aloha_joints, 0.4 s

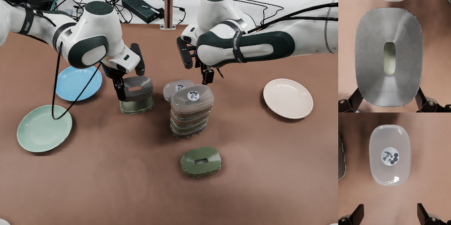R joints 20 43 18 -86 -17 128 -62, 599 -128 85, 4 -1 -100, 97 26 3, 88. L joints -16 29 -21 -111 15 136 29, 514 181 90, 0 0 -100, -96 -28 0, 84. Camera 0 0 802, 51 0 -86, 1 -100 1
[-0.274, 0.500, -0.361, -1.934, 0.261, 2.365, 0.507, 0.95, 0.346, 0.758, 0.308, -1.496, -0.293, 2.230, -1.074, 0.99]

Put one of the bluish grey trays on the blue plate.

[-0.166, 0.440, -0.362, -1.993, 0.232, 2.373, 0.628, 0.79, 0.346, 0.758, 0.308, -1.496, -0.293, 2.230, -1.074, 1.00]
